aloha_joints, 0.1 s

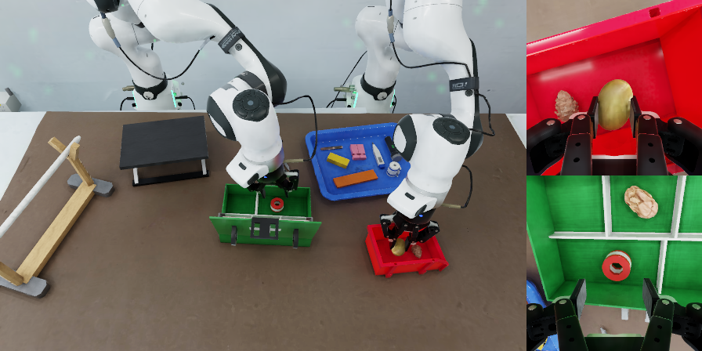R joints 18 27 19 -98 1 127 42, 518 21 73, -7 18 -98, -10 -98 -18, 60. L joints -31 20 18 -116 -13 150 11, 652 329 39, 23 -4 -97, -18 -98 0, 32. Camera 1034 -25 847, -60 1 -80, 1 100 1
[-0.533, 0.357, 0.313, -2.032, -0.227, 2.618, 0.189, 0.37, 0.318, 0.468, 0.339, -1.715, 0.023, 2.212, 0.729, 0.68]

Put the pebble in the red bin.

[-0.538, 0.386, 0.313, -1.997, -0.223, 2.616, 0.167, 0.00, 0.321, 0.465, 0.337, -1.720, 0.024, 2.213, 0.730, 0.69]
